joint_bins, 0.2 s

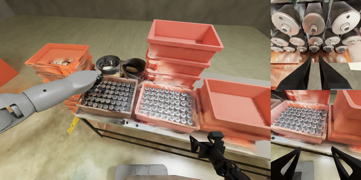R joints 57 -29 -5 146 -34 -29 -26, 282 -276 166, 80 -3 -60, -3 -100 1, 89. L joints 66 52 -90 -84 -42 30 86, 626 409 119, 10 55 -83, -98 18 0, 23. Torso joints -275. Base. Camera 159 60 743, 60 0 -80, 0 -100 0

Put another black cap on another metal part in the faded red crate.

128 128 128 128 128 128 128 253 135 131 135 114 136 127 137 63 128 128 128 128
